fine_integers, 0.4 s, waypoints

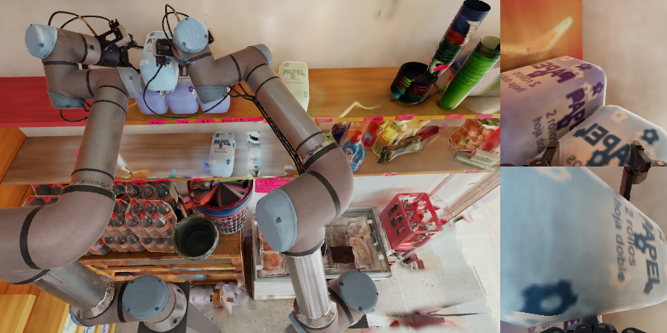R 667 216 535, 68 30 -67, 70 0 71, 0. L 665 343 539, 64 -46 -61, 69 0 72, 68. Camera -160 0 1096, 57 0 -82, -2 -100 -1
66735,21587,53548,17174,19431,10474,16,66458,34325,53950,17477,14134,2876,6807

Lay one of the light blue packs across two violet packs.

66797,21919,53457,17260,19580,10565,0,66769,33879,53470,17547,14187,2639,6767
